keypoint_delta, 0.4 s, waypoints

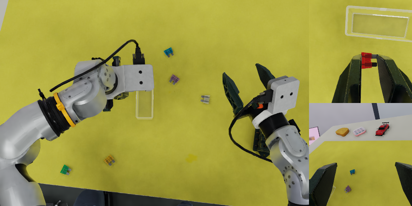R 167 832 238, -40 21 89, 89 31 33, 72. L -63 931 233, 28 95 11, 8 9 -99, 17. Camera 992, 0 98 21, 100 0 0

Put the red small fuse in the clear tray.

R500500500496498498504501501 L551493491473504521479506487
